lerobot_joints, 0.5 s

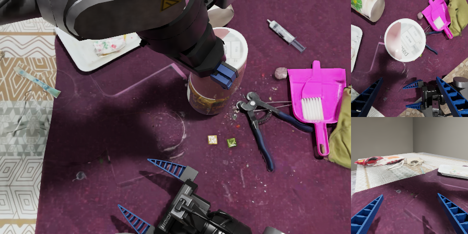R joints -10 -44 64 -103 159 20 88, 238 66 78, 42 90 -10, 91 -42 0, 101. L joints -114 45 -87 -86 -66 -68 -124, 409 -20 280, 11 -24 -96, -51 -85 16, 100. Camera 149 -18 849, 30 4 -95, 12 -99 0
{"right_j1.pos": -9.7, "right_j2.pos": -43.9, "right_j3.pos": 64.3, "right_j4.pos": -102.6, "right_j5.pos": 158.9, "right_j6.pos": 19.6, "right_j7.pos": 87.5, "right_grip.pos": 100, "left_j1.pos": -114.4, "left_j2.pos": 45.4, "left_j3.pos": -86.5, "left_j4.pos": -85.7, "left_j5.pos": -65.7, "left_j6.pos": -67.9, "left_j7.pos": -124.0, "left_grip.pos": 99}

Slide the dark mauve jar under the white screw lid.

{"right_j1.pos": -9.7, "right_j2.pos": -43.9, "right_j3.pos": 64.3, "right_j4.pos": -102.6, "right_j5.pos": 158.9, "right_j6.pos": 19.6, "right_j7.pos": 87.5, "right_grip.pos": 100, "left_j1.pos": -114.4, "left_j2.pos": 45.4, "left_j3.pos": -86.6, "left_j4.pos": -85.9, "left_j5.pos": -65.7, "left_j6.pos": -68.0, "left_j7.pos": -124.0, "left_grip.pos": 100}
